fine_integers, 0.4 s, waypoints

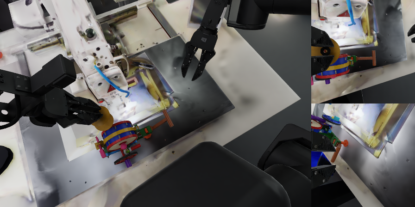R 370 -257 231, -30 43 -85, -81 -59 -2, 27. L 359 83 311, -6 -49 -87, -99 13 -1, 18. Camera 137 14 757, 35 -19 -92, -47 -88 0
37032,-25699,23144,-25007,12576,6915,2731,35876,8312,31080,17940,-20421,4796,1847

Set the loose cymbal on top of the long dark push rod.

37011,-25712,23122,-25020,12578,6912,2801,35901,8322,30387,17941,-20379,4797,0
